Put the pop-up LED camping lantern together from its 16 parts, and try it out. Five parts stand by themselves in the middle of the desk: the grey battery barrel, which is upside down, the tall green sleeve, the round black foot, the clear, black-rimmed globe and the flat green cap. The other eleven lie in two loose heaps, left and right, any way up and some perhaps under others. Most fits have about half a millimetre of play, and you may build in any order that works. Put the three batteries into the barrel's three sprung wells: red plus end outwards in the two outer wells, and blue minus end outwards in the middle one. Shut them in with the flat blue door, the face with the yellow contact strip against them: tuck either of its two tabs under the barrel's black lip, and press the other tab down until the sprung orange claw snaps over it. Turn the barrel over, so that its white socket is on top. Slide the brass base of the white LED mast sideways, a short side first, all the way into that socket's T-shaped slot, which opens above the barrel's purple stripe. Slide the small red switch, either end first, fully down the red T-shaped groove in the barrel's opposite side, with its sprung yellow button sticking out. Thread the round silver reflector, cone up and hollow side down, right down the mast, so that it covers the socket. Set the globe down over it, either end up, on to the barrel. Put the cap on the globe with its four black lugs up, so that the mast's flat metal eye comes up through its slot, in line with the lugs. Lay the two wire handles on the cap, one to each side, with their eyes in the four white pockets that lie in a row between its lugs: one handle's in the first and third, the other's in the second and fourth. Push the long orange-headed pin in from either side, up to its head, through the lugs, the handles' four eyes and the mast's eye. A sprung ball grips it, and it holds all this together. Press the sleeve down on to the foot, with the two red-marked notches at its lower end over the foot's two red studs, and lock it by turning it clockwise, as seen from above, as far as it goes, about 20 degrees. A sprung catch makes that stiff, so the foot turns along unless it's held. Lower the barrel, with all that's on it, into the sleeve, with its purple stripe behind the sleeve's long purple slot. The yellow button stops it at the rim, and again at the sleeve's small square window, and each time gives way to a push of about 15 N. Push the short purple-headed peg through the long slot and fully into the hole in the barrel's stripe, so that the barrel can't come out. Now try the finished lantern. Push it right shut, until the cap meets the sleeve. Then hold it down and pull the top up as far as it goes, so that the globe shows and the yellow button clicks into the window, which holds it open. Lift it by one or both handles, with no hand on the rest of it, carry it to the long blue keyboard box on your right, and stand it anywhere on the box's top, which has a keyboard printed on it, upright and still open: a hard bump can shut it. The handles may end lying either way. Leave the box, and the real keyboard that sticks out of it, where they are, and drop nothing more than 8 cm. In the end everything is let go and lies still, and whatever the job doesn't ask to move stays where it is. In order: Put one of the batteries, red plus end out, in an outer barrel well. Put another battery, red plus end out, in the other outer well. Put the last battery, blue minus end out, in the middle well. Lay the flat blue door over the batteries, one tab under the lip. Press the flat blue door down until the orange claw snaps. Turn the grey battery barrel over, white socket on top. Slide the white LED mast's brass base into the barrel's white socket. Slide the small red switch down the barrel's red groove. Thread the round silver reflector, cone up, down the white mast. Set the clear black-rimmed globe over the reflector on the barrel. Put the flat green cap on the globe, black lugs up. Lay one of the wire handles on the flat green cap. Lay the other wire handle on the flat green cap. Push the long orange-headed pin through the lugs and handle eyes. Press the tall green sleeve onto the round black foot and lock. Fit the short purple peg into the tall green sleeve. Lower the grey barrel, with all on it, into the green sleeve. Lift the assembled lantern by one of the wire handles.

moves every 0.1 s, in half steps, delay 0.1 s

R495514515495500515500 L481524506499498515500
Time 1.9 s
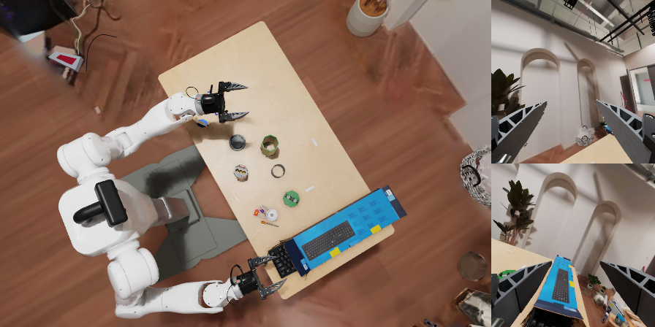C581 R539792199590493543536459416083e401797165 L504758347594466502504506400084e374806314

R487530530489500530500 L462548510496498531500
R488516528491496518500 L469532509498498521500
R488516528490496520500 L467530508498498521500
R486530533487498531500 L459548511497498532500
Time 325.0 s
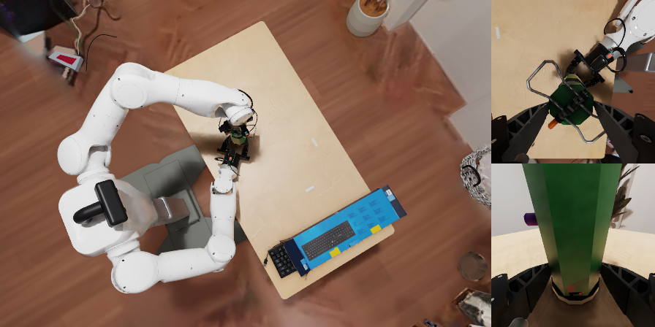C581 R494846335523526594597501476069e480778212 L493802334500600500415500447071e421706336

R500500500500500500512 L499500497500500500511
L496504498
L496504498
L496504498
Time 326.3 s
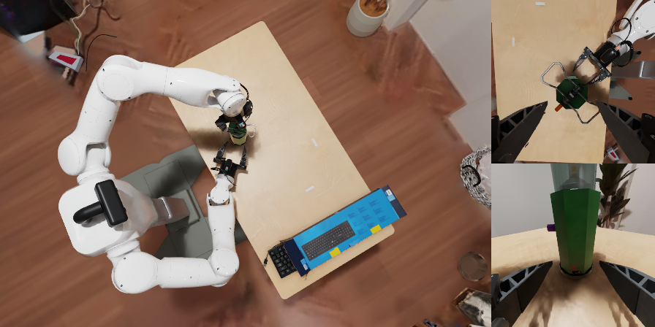C581 R491842323522527594597500477081e484773201 L492793335507599492417501445082e413702340

R484444483493500501500e510472458 L491486504483496485500
R487428482495500502500 L488484514481494484500
R487428487494500504500 L485488513481494484500
R488426487491500504500 L483492516481494484500
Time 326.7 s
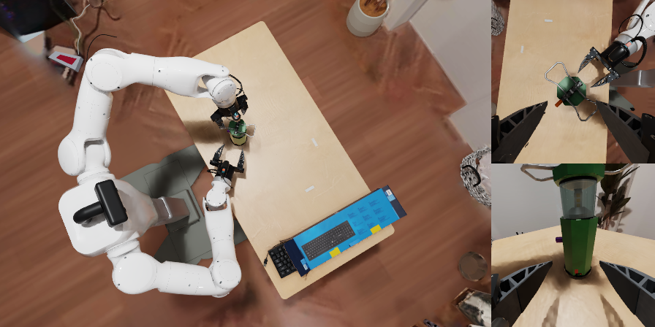C581 R488832318522532592597500477081e486767193 L490790337518596480419503441082e403704347

R489424490492500503500 L480492517481494484500
R499422493493500501500 L479498521481494484500e439536537
R504424496492500503500e504470475 L475502523481494484500e438540534
R510422498492500503500e503474477 L475506523480494486500
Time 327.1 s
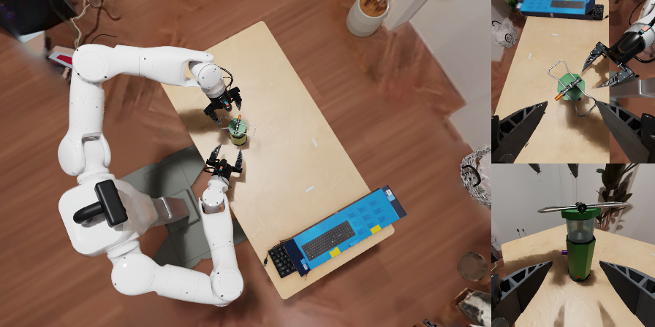C581 R486818316521540589597500477081e488759188 L486789341530590468422504438082e391709354

R517424502492500503500 L475510523480494486500
R524424505493500501500 L474514525480494486500
R529426505493500501500 L472518524482494487500
R533432510490500502500 L476520521482494487500
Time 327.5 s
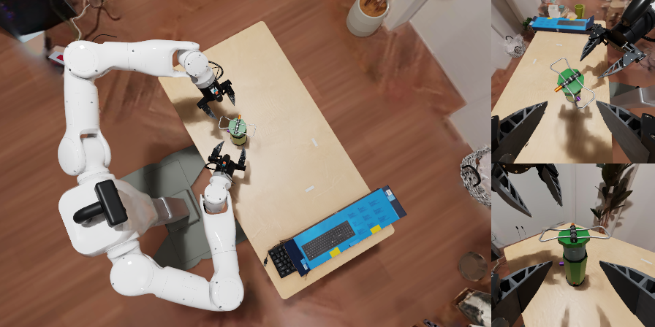C581 R490804316520546586597500477081e489752185 L481791345540581458424504435082e380717359

R541434512490500502500 L477522520480492486500
R542434514490500502500e506476514 L479524521480492486500
R549454522487500503500e507484526 L482524518480494486500
R551470528487500503500 L486524515484494487500
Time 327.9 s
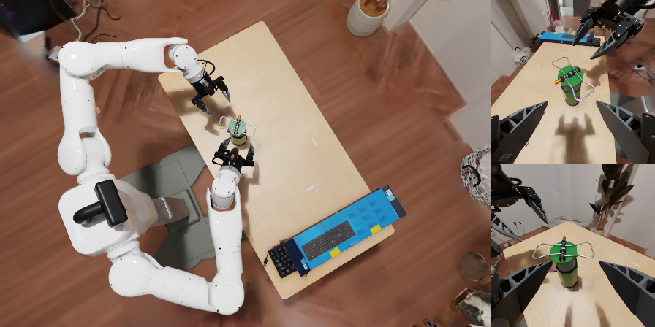C581 R498793318519555582597500477081e491746187 L477794349550570449427503432082e372723361

R548482524487500503500 L487524512487494491500
R539484520490500502500 L491520509488494492500
R522488513 L495512506494496495500
R513500513497500501500 L494512508494498495500
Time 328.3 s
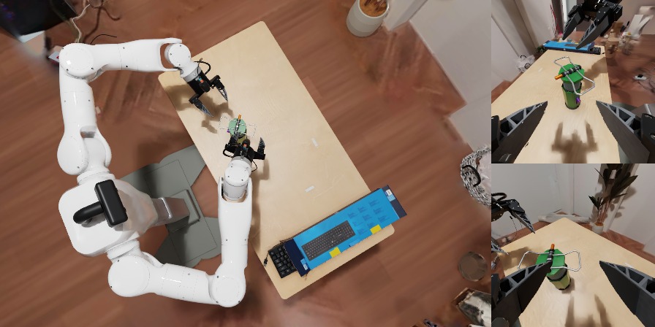C581 R507789322518561577597500477081e492743194 L475798351557561445430502429082e370728361

R509512513 L495512506490498493500
R510514512497500501500 L492516507491496496500
R506512510 L493514505493498496500
R504512509496500503500 L497510505494498495500
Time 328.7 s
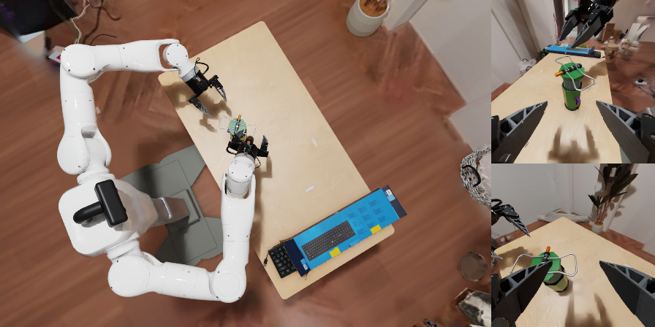C581 R509790324518562576597500477081e492742197 L474800352560556443431501428082e369730361

R504514509 L496510504494498495500e495516502
R506512510 L496510504493498496500
R505512507 L496508504495498497500
R502506505 L498504504
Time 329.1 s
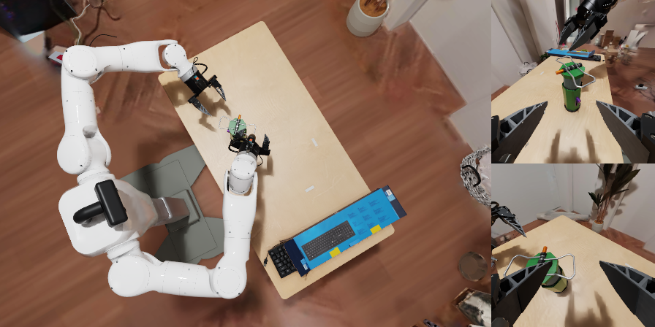C581 R510792325518564575597500477081e492743199 L473802352562551441431500427082e369732362

R499504502
hold
hold
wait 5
R499500502498500499460
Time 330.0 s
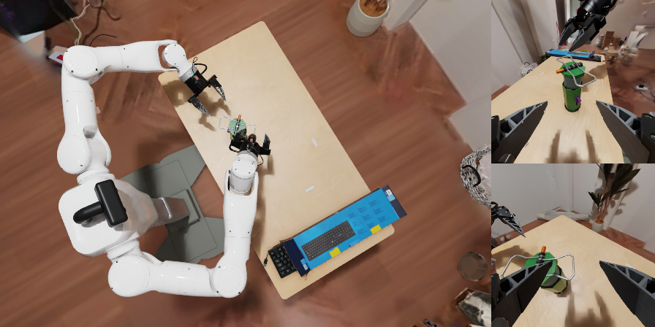C581 R511793326518564575597500477081e492743200 L473802353563550441432499427082e369733362

R499500502498500499460
R498500499500500500460
R501498498500500500470
R501498498500500500483
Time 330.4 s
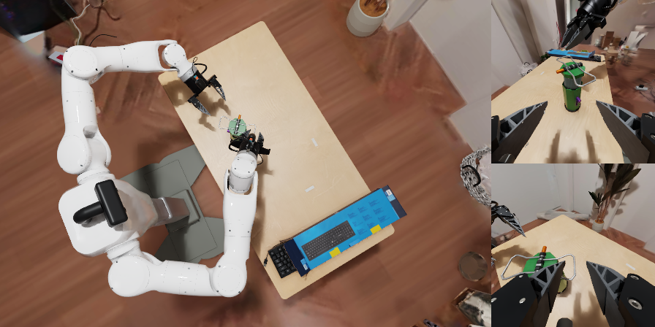C581 R510793326518564575597500477032e492743200 L473802353563550441432499427082e369733362

R503500499500500500494
hold
hold
hold
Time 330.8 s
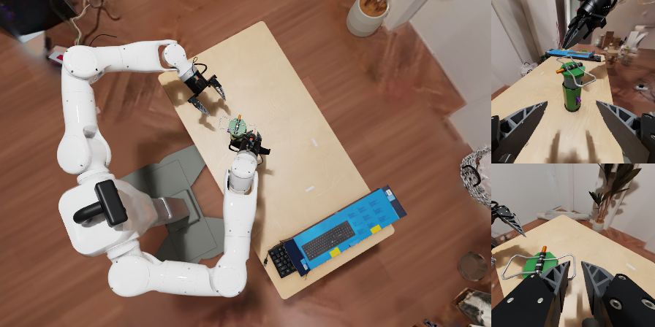C581 R510793326517564575597500477021e492743200 L473802353563550441432499427082e369733362

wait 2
R499504506496496489500
R498510513495494479500
R494514517495494484500
R493516514497494492500
R496512512499496493500
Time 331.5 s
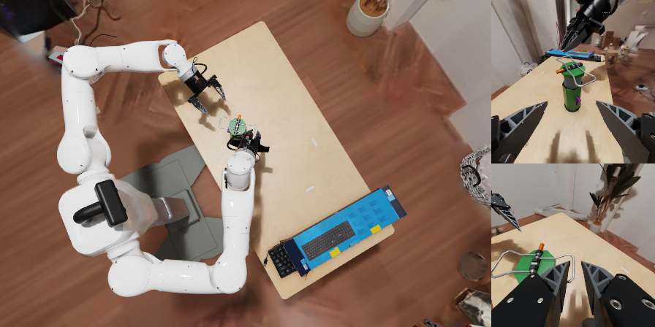C581 R511795328522564574598490480021e492742203 L473802353563550441432499427082e369733362

R496508507
R496510507
R498514508
R496518509
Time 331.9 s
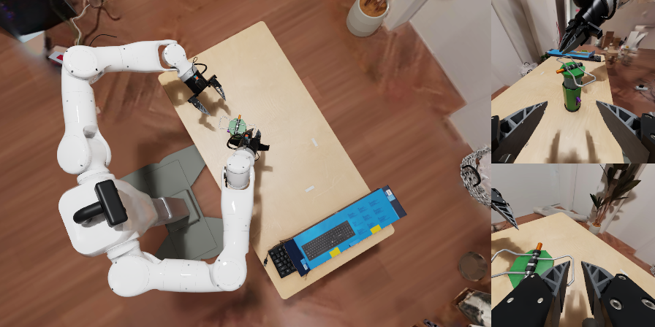C581 R511797329523564574597487481021e492743204 L473802353563550441432499427082e369733362

R495512506
R496506504
R496502503
R496502503
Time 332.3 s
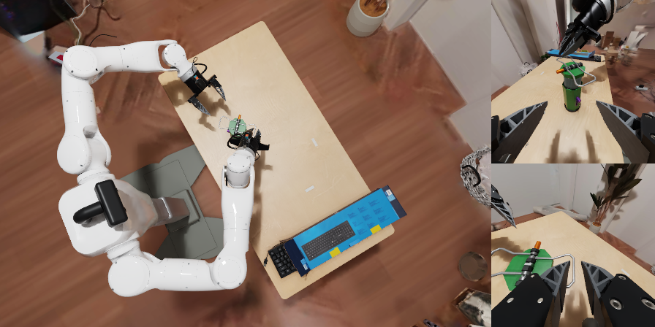C581 R511799330523564574597487481021e492743205 L473802353563550441432499427082e369733362

R496502503
R496502503
R496500503
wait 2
R500500500500500500495
R500500500500500500495
R500500500500500500495
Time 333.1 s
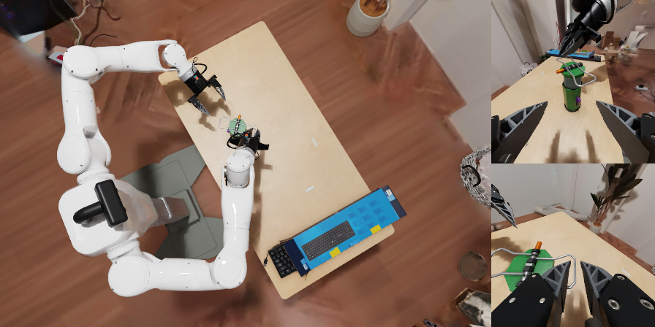C581 R511799330522564574597487482019e492744205 L473802353563550441432499427082e369733362

R500500500500500500495
R500500500500500500495
R500500500500500500495
R500500500500500500495
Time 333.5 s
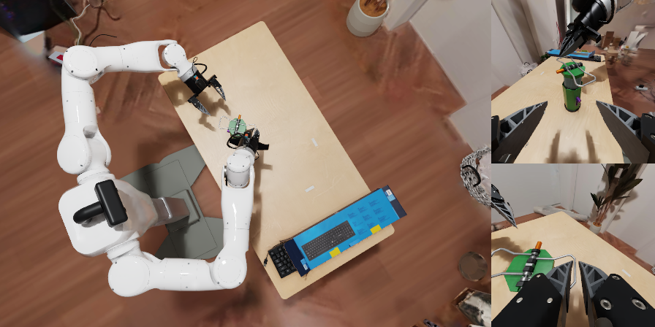C581 R511799330522564574597487482011e492744205 L473802353563550441432499427082e369733362

R500500500500500500495
R500500500500500500495
hold
hold
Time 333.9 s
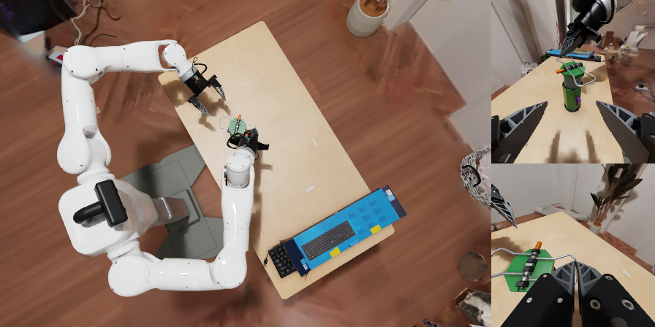C581 R511799330522564574597487482003e492743205 L473802353563550441432499427082e369733362

hold
hold
R500500500500500500508
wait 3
R500502500
R500504500
R496488500
R493472501
R486458502
R482450504
R472450506
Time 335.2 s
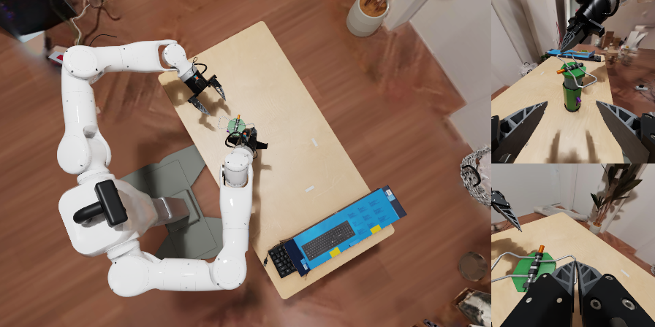C581 R510795330523564573597487481003e492742205 L473802353563550441432499427082e369733362

R465450507
R457460510502500501508
R456470512
R464480509
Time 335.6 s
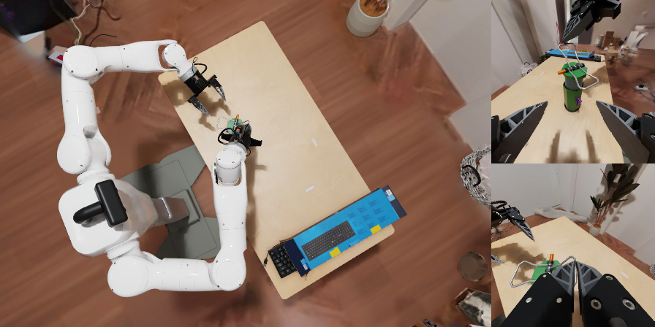C581 R503786331523564573597487480004e492739206 L473802353563550441432499427082e369733362

R472486506
R476490504
R476494504
R478494504
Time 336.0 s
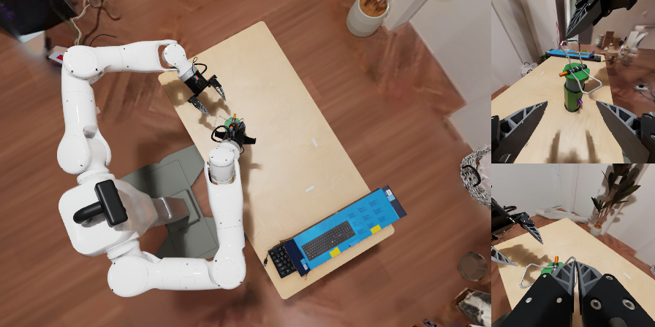C581 R498784332523564574597487480004e492739207 L473802353563550441432499427082e369733362

R486496502
R486498502
R486498502
R480498504
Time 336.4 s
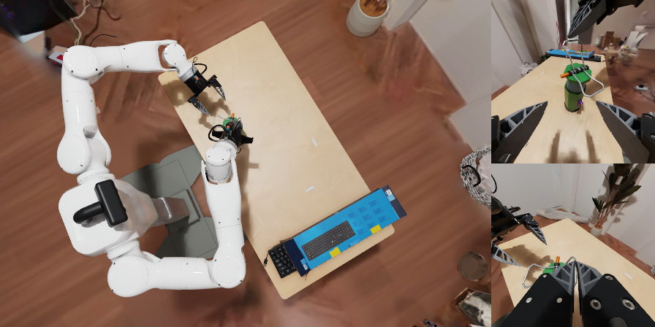C581 R496783333523564574597487480004e492739208 L473802353563550441432499427082e369733362

R483498503
R490498502
R496500500
hold
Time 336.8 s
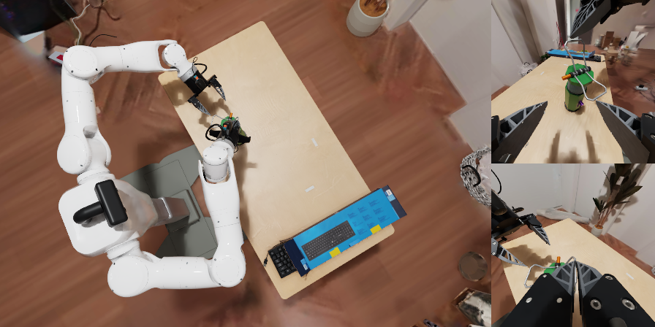C581 R493783333523564574597487481004e492739209 L473802353563550441432499427082e369733362

hold
R500500500
R504500500
R513502497
R521502495
R528504494
R530506493
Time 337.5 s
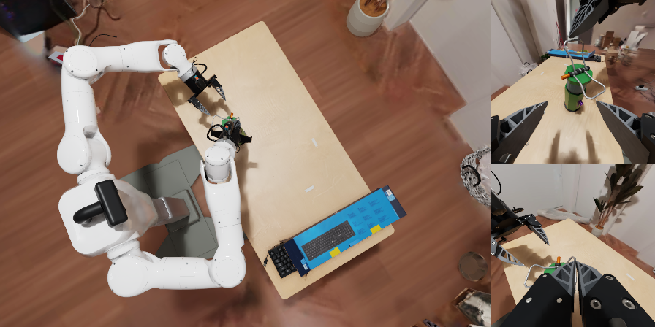C581 R495783333522564574598488482003e492739208 L473802353563550441432499427082e369733362

R529508492
R527508491
R526508493
R526508493
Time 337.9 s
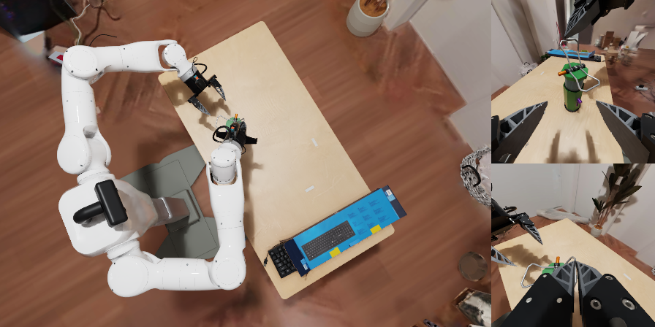C581 R500784332522563574597488481003e492739207 L473802353563550441432499427082e369733362

R524510492
R524512492
R521516493
R520520492
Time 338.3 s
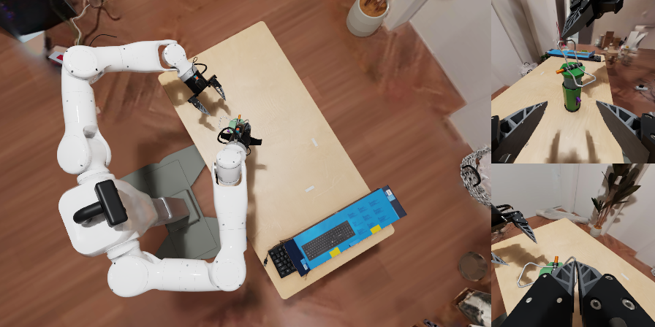C581 R504785332522563574598488482003e492739206 L473802353563550441432499427082e369733362

R521524493
R522528491
R522534491
R520536492
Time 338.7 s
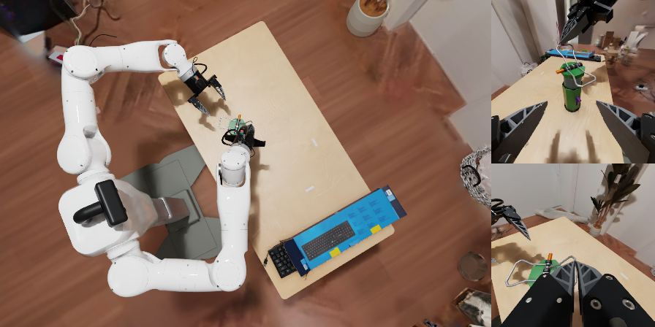C581 R507789331522563574597488481004e492740205 L473802353563550441432499427082e369733362

R513524493
R509522496
R508522497
R507526495
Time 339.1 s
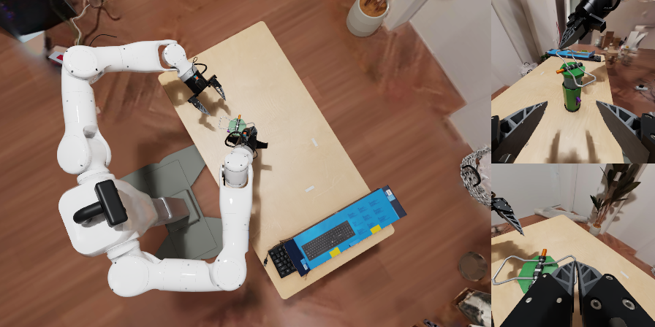C581 R510793330522563574597488481004e492742205 L473802353563550441432499427082e369733362

R504520496
R504518497
R504518497
R503518499
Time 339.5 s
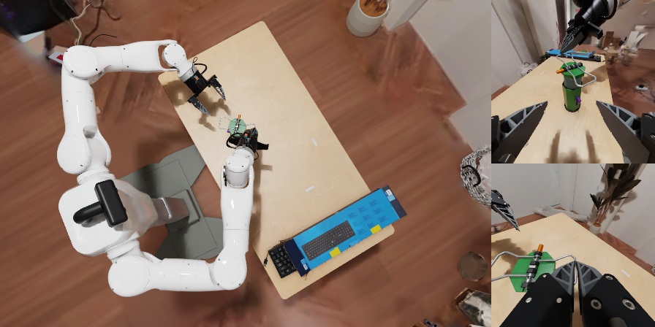C581 R511797330523563574597488481004e492743205 L473802353563550441432499427082e369733362

R501516498
R501510498
R501506498
hold
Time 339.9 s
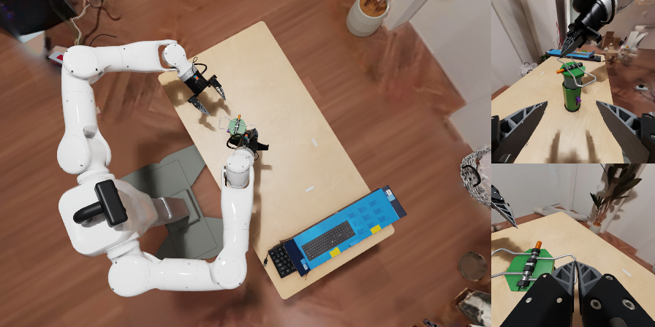C581 R511799330523564574597488481004e492744205 L473802353563550441432499427082e369733362

hold
hold
R500502500498500499514
R500502500498500499509
R500500500500500500505
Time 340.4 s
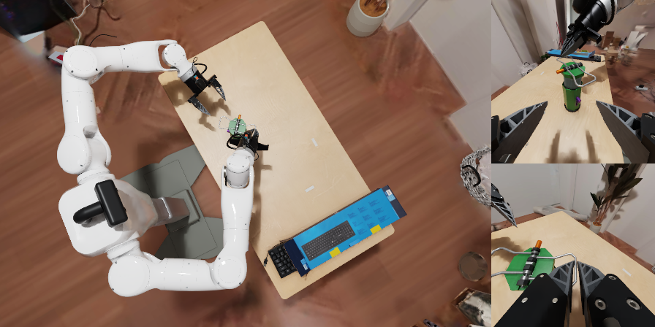C581 R510799330522564574597487481011e492744205 L473802353563550441432499427082e369733362

hold
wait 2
R502500501501500503500
hold
R503504504502502510500
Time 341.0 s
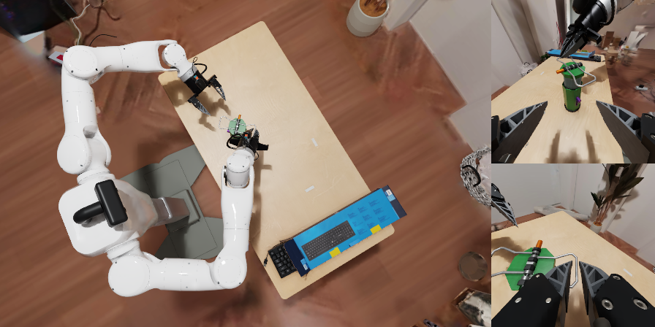C581 R510800330522564574598488481013e492744205 L473802353563550441432499427082e369733362

R499506506503502517500
R502506505504500515500
R498504508503500513500
R500502504503500508500
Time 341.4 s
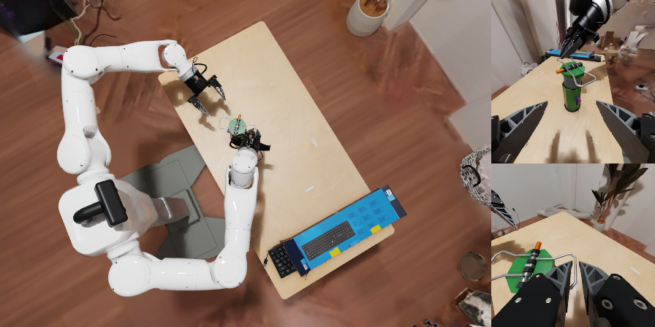C581 R511801330517565574598497480013e492745205 L473802353563550441432499427082e369733362

R498500504
hold
hold
hold
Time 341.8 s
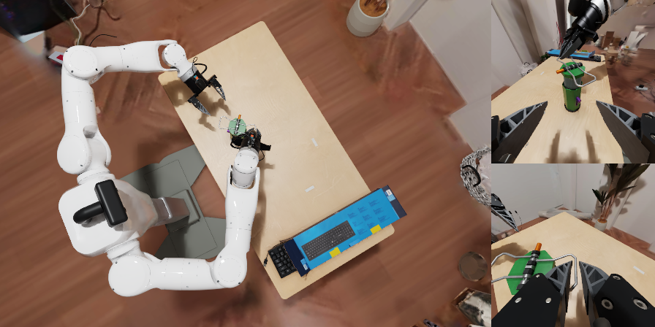C581 R511801331515564575598500480013e492746205 L473802353563550441432499427082e369733362

hold
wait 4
R499500502500500500495
R499500502500500500495
R497500501500500500495
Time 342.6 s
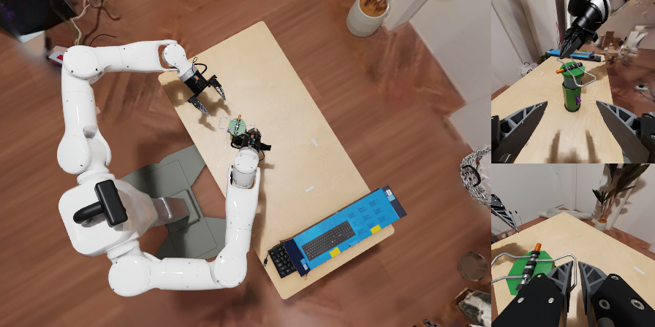C581 R511801331515564575598500480009e492746205 L473802353563550441432499427082e369733362

R498500499500500500495
R498500499500500500495
hold
hold
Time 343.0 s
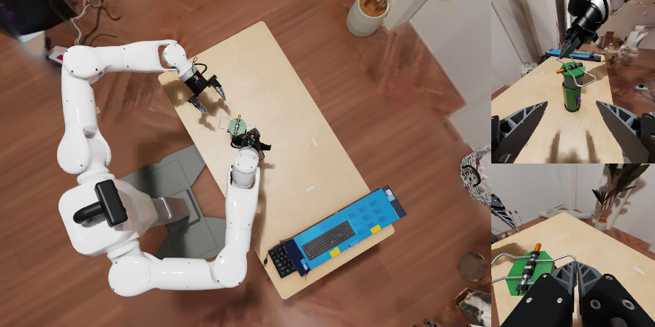C581 R511801331515564575598500480003e492745206 L473802353563550441432499427082e369733362

hold
R500500500500500500508
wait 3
R500494500
R500488500
R496476500
R495466502
R488456505
R484452505
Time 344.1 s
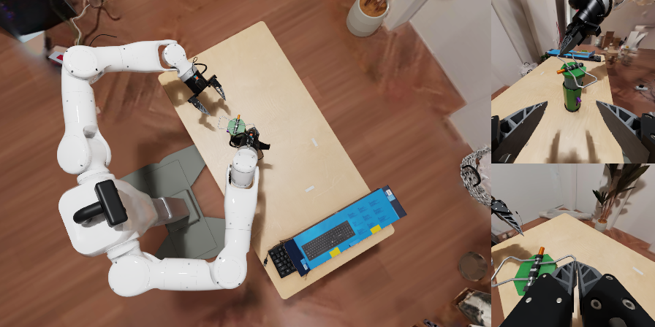C581 R509797331515565575598500480004e492744205 L473802353563550441432499427082e369733362

R474450507
R467452508
R460460509
R459470511
